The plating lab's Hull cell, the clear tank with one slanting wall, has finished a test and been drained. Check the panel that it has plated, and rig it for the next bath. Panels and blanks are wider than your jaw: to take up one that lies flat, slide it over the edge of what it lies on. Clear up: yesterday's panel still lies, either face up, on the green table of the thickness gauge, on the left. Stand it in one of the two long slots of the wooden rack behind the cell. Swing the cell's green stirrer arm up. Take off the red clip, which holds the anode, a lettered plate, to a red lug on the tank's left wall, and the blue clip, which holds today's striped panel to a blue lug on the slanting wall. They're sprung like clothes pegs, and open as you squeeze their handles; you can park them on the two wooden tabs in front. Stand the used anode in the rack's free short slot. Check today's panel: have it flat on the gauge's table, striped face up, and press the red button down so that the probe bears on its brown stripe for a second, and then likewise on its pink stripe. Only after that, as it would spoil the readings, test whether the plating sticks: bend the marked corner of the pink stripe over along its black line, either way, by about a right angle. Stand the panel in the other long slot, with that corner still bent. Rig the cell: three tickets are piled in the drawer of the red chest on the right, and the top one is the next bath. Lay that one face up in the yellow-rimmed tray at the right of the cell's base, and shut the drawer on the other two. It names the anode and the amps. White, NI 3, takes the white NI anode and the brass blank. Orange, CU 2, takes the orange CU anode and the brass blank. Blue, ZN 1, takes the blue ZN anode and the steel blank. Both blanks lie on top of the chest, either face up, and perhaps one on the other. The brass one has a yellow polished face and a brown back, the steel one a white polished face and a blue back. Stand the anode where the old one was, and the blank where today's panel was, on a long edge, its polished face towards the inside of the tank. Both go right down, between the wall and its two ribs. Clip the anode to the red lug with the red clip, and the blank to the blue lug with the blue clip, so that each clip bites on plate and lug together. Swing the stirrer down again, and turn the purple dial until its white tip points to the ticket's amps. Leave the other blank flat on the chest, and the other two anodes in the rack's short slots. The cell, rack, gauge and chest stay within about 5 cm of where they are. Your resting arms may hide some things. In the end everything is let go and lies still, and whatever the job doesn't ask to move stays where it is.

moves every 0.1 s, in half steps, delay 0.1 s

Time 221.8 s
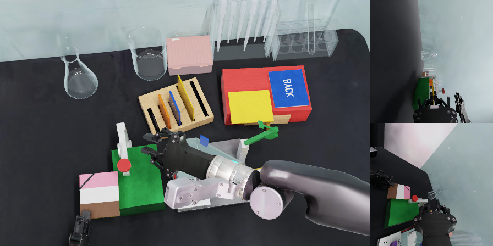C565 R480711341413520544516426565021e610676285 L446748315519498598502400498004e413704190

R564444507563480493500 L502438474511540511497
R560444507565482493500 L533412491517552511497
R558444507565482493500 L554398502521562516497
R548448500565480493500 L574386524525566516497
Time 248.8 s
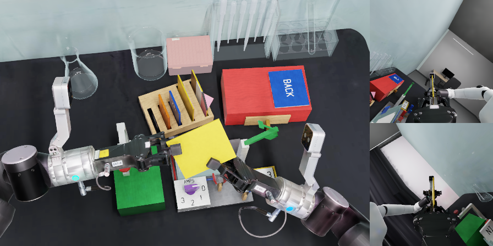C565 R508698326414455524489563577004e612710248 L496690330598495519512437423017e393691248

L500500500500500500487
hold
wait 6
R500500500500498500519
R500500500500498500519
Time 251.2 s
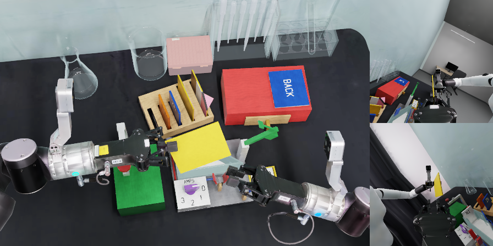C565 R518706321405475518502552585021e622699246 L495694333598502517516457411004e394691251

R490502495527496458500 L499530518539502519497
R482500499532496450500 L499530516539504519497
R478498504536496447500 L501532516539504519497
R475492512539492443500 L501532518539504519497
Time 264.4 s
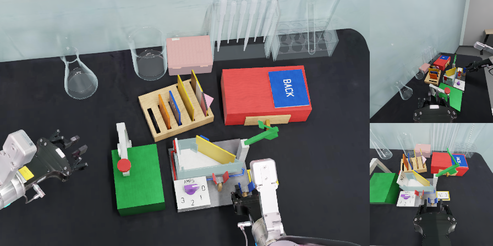C565 R532749330489566575599499515043e617692267 L448713340563542566566516427017e379661227

R497518518
R497508510
R498502504
hold
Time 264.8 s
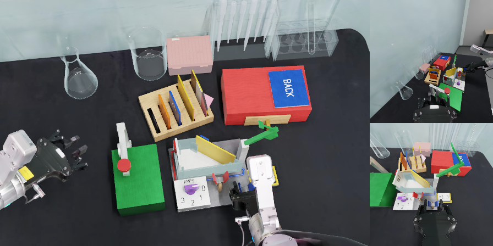C565 R532752332490566575599499515043e616694268 L448713340563542566566516427017e379661227

hold
hold
R498500502500500500460
R500500502500500500460
R500500500500500500469
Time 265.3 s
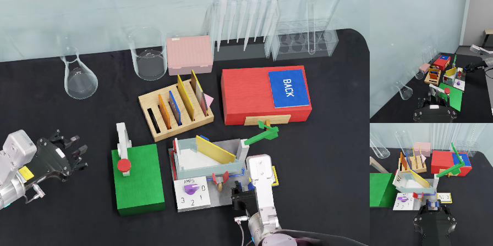C565 R532752333489566575599499515026e615694268 L448713340563542566566516427017e379661227

R500500498498500500481
R500500498500500500480
R500500500500500500480
R500482500
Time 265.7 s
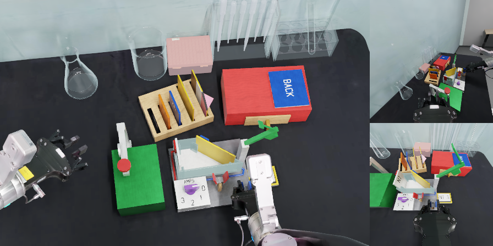C565 R532752333489566575599499515021e616693268 L448713340563542566566516427017e379661227

R500464500
R491428515502482500490
R480404528504464498490
R459398563506448498490
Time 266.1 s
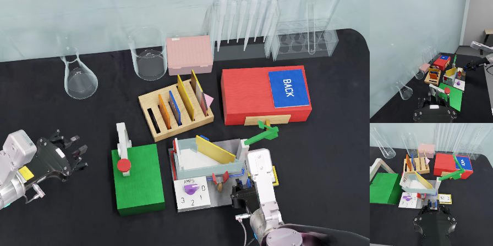C565 R530744333483567572597499525021e617689269 L448713340563542566566516427017e379661227

R435408587506434500490
R429434605506434502490
R429458609504438502490
R456482571502464500490
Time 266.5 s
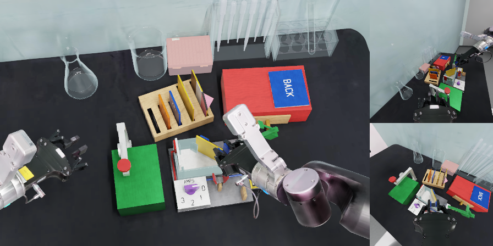C565 R515730348450565557575499567021e619679275 L448713340563542566566516427017e379661227

R476494546500476498490
R474510530498470498490
R482514529498472498490e474498526
R488520519498476498490e478500520
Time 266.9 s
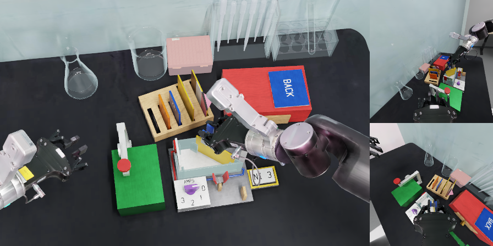C565 R509730356439566543557500582021e613676282 L448713340563542566566516427017e379661227

R495532512498486498490
R499540508
R500538502
R498536496
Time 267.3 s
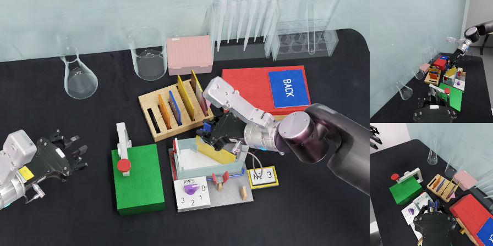C565 R508736358436567538550499587021e611677284 L448713340563542566566516427017e379661227

R498522498
R498512498
hold
hold
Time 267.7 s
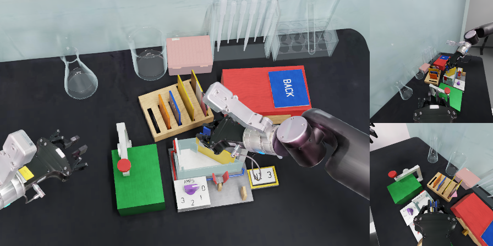C565 R508739358436567537550500587021e610678284 L448713340563542566566516427017e379661227

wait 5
R500502500500500500524
R500502500500500500524
R500502500498500500520
R500498500500500500505
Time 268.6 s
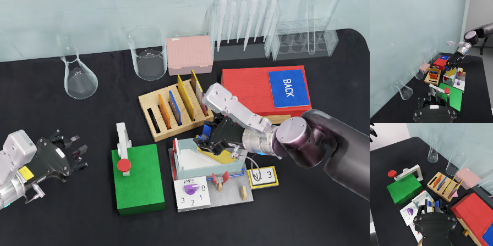C565 R508740358436567537550500587041e610678284 L448713340563542566566516427017e379661227

R500496502
R500496502
R500496502
R512484495
R525472488
R531466484502506500500
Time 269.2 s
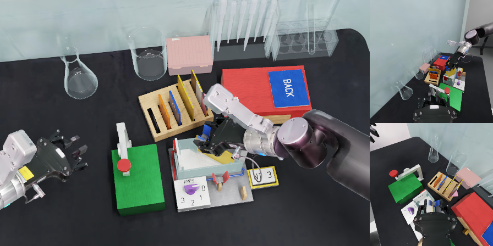C565 R509739357436567537550500587044e611678283 L448713340563542566566516427017e379661227

R530468482504512502500
R517482483506516502500
R509498483506518502500
R502512470508528505500
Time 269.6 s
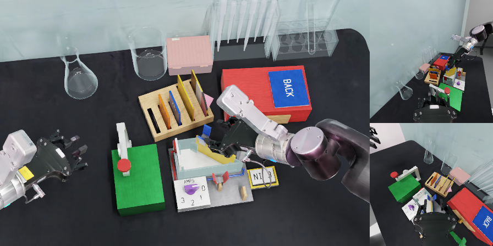C565 R514733355439565546558497581044e617677278 L448713340563542566566516427017e379661227

R503520458509538507500
R504538426511552511500
R510548406515564513500
R509562390511566517500e464610453
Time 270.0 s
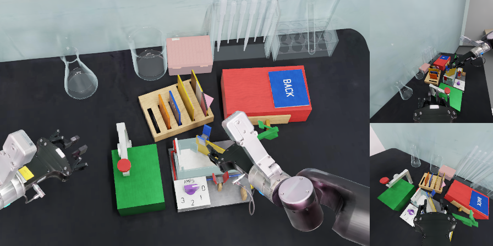C565 R517736349456555571582492556044e617686272 L448713340563542566566516427017e379661227

R507564390511564517500e440622449
R499556418505544514500
R488544447501524510500
R498524480502514504500
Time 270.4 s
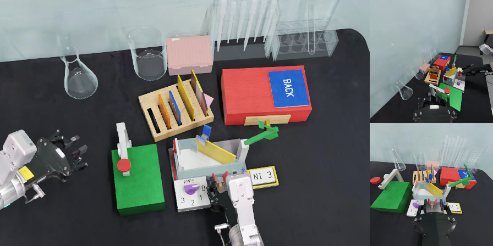C565 R519745333483544588598498520044e609704264 L448713340563542566566516427017e379661227

R495516488498506502500e484530469
R498506496e494520473
R500506496
R500504498
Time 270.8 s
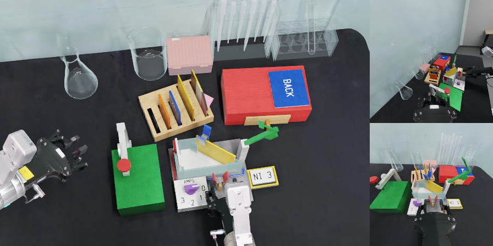C565 R519747331486544589599500515044e606709260 L448713340563542566566516427017e379661227

hold
hold
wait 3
R497508516
R493516532502500502500
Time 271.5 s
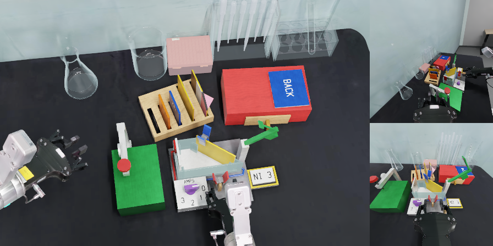C565 R519748331486545588599500516044e606710260 L448713340563542566566516427017e379661227

R495518540
R495516538e485516491
R498508526e489516483
R501508510
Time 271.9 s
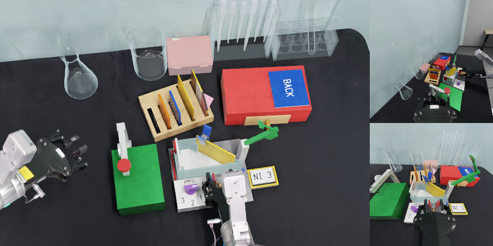C565 R517751338485543589599500516044e604711260 L448713340563542566566516427017e379661227

R500504504
hold
hold
hold
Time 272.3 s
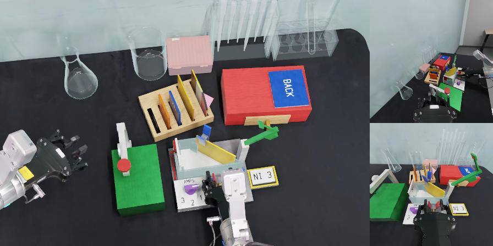C565 R517752339486544589599501515044e603712259 L448713340563542566566516427017e379661227

hold
R500500500500500502460
R500500500500500502460
R502500500500500500468
R504502498500500500480
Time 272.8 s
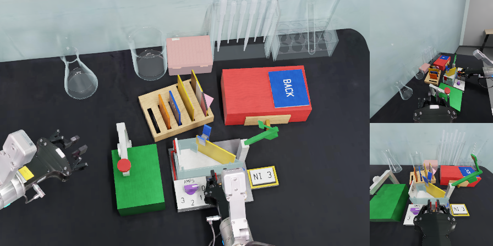C565 R517751339485543589599501516021e603712259 L448713340563542566566516427017e379661227

R502502498500500500481
R502502498500500500481
R500486498
R500470498
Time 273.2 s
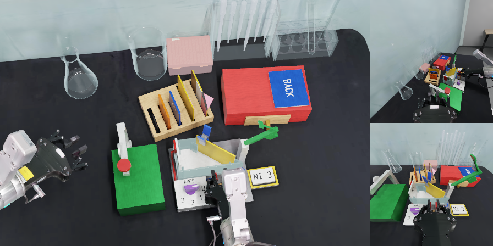C565 R517751339485543589599501516021e603712259 L448713340563542566566516427017e379661227

R490444503
R481428511500498502490e488508499
R462426523500496504490e470518504
R449436530499496508490
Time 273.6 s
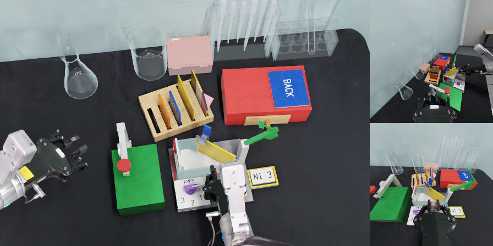C565 R515742339485545588599500517021e601712260 L448713340563542566566516427017e379661227

R428442550504496506490
R414442571506496504490
R421456564506498502490e411518533
R438466551e420518518
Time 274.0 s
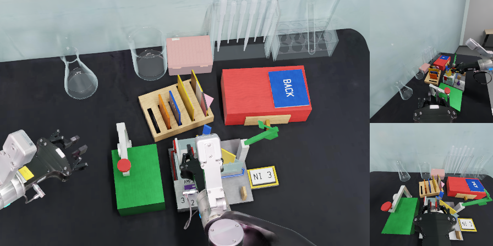C565 R502733349482544588598502520021e589715267 L448713340563542566566516427017e379661227

R455488531500504500490
R466494523500506498490
R479502516
R487514511502504498490e469514485
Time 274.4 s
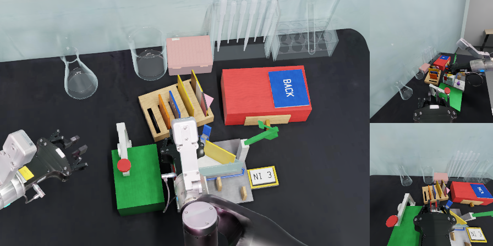C565 R494731355484544589599501517021e577718269 L448713340563542566566516427017e379661227

R494524505e476518476
R492536497
R498532500
R498526500
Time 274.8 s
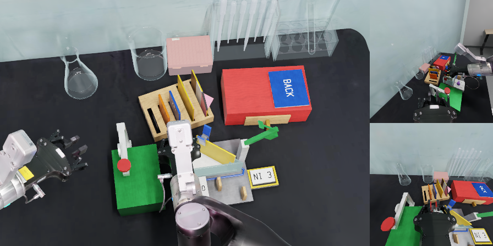C565 R493736356486543589599500515021e574720266 L448713340563542566566516427017e379661227

R498514500
R500508500e491510483
Re491510483
R498504498
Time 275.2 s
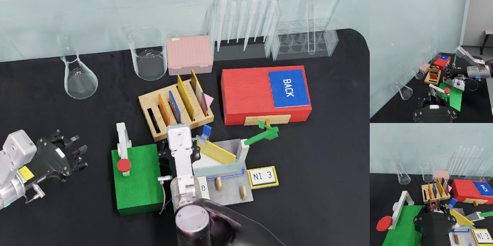C565 R493739356486542589599500516021e574721265 L448713340563542566566516427017e379661227

hold
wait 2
R498502500498498500524
R498502500498498500524
R498502500500500500519
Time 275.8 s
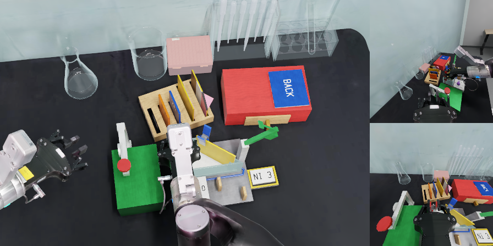C565 R493739356486543589599500516032e573721264 L448713340563542566566516427017e379661227

R502496502
R500496502
R500496502
R500496502
R503488486
R504480470
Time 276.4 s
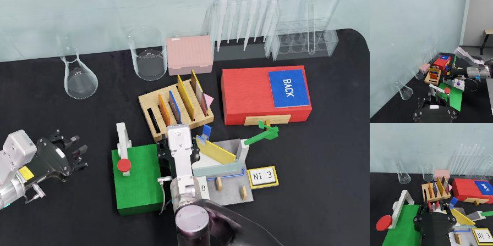C565 R493739355486543589599500516043e573721263 L448713340563542566566516427017e379661227

R507482460
R507486460e507516462
R516492471502496502500e519514459
R522498478504494504500
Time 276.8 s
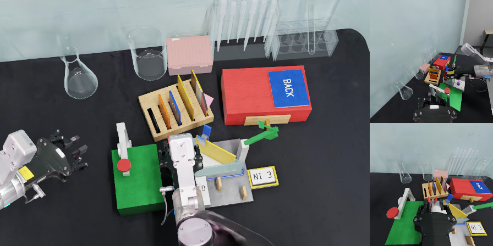C565 R494735349485542589599500516043e576723259 L448713340563542566566516427017e379661227

R553506488506496502500
R571510492506496502500
R611518497508500501500e600482450
R637520499510502499500e615468439
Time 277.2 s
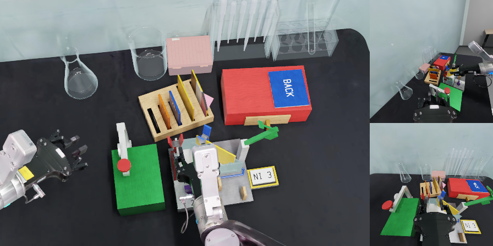C565 R505736347481538591598502520043e588721253 L448713340563542566566516427017e379661227

R650528500510504497500
R650526502510504497500
R643528514510504499500
R637528523510504499500
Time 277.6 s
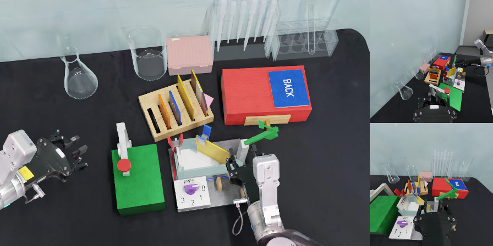C565 R532739348483530594598502518043e609713243 L448713340563542566566516427017e379661227

R599524522506504496500
R563518515
R527508508
R518506505
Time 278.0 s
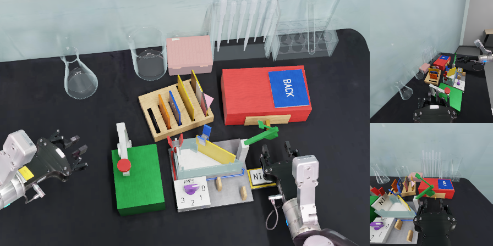C565 R549743351484526595599500516043e618705239 L448713340563542566566516427017e379661227

R506504502
R504504500
hold
hold
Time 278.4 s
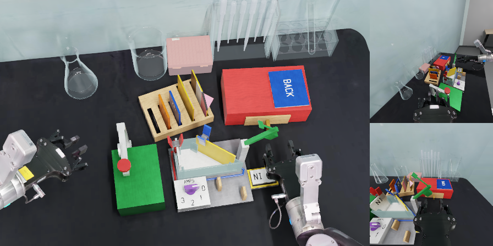C565 R550743352485526595599500516043e619705239 L448713340563542566566516427017e379661227

R502502500502500500460
R502502500502500500460
R500502500500500498470
R498500500500500500490
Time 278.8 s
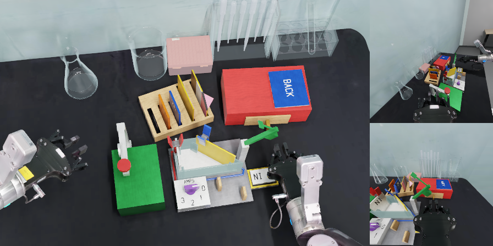C565 R551743352485526595599500516006e619705239 L448713340563542566566516427017e379661227

hold
hold
hold
R497498516
